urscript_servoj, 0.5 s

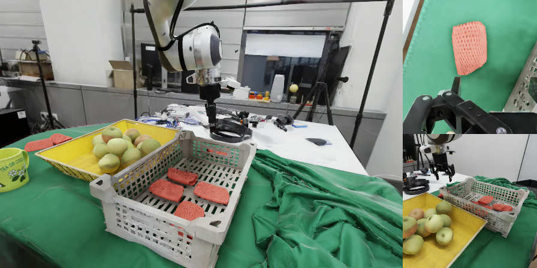R joints -20 54 25 -75 -34 126 -98, 761 -52 128, 8 -14 -99, -91 -41 -2, 84. Camera 93 -297 357, 86 38 -34, 42 -91 5
servoj([-0.3476, 0.9414, 0.4436, -1.3122, -0.5910, 2.1992, -1.7173])
rq_move(12)

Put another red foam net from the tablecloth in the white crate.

servoj([-0.2811, 1.1176, 0.4255, -1.0331, -0.5984, 2.1100, -1.8381])
rq_move(11)
